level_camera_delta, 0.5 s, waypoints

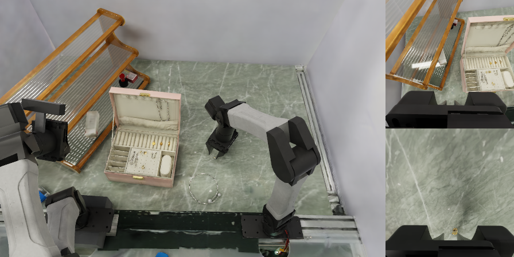R 118 896 431, 0 100 6, 82 3 -57, 27. L -326 683 332, 11 77 62, 99 0 -17, 16. Camera 922, 4 85 52, 100 -4 0

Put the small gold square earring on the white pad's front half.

R505512494496499497499 L500500500499500500501
